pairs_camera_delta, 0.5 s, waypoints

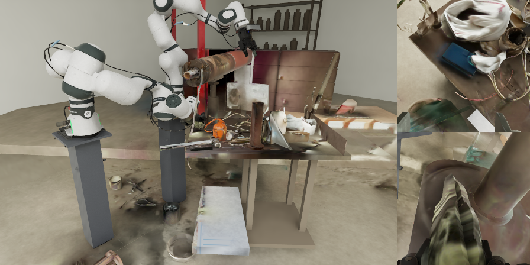R -3 -53 1485, 32 25 91, 93 -27 -25, 55. L 333 -478 1638, 31 95 -2, -73 22 -65, 89. Camera 505, 0 -94 -35

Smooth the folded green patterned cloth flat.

R: position x=+7 y=+1 z=-11 rotation rx=-1.9 ry=+6.1 rz=-14.7 grip=-1 | L: grip=+1
